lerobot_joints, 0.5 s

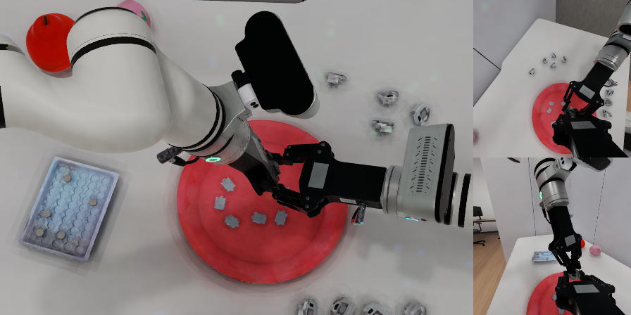R joints 29 96 -137 -55 -27 -46 58, 344 -3 127, 25 91 -34, 96 -26 0, 31. L joints -70 -83 149 88 104 50 -188, 346 6 148, 15 -34 -93, -91 -41 0, 15. Camera 109 38 780, 36 1 -93, 2 -100 0
{"right_j1.pos": 28.7, "right_j2.pos": 96.3, "right_j3.pos": -137.1, "right_j4.pos": -55.0, "right_j5.pos": -26.6, "right_j6.pos": -46.3, "right_j7.pos": 58.4, "right_grip.pos": 50, "left_j1.pos": -70.4, "left_j2.pos": -83.4, "left_j3.pos": 149.1, "left_j4.pos": 88.4, "left_j5.pos": 103.9, "left_j6.pos": 49.7, "left_j7.pos": -188.2, "left_grip.pos": 25}

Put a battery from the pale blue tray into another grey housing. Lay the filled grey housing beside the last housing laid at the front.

{"right_j1.pos": 28.7, "right_j2.pos": 96.3, "right_j3.pos": -137.1, "right_j4.pos": -55.0, "right_j5.pos": -26.6, "right_j6.pos": -46.3, "right_j7.pos": 58.4, "right_grip.pos": 30, "left_j1.pos": -71.1, "left_j2.pos": -74.8, "left_j3.pos": 145.5, "left_j4.pos": 96.6, "left_j5.pos": 99.4, "left_j6.pos": 53.4, "left_j7.pos": -189.5, "left_grip.pos": 23}
